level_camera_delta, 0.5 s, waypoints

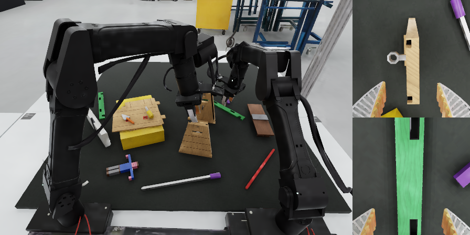R 236 511 714, -9 99 10, 72 0 69, 49. L 60 378 456, 26 97 -5, -22 0 -97, 39. Camera 563, 0 65 76, 100 0 0

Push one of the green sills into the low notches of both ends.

R499530503501501501499 L500500500500500500501
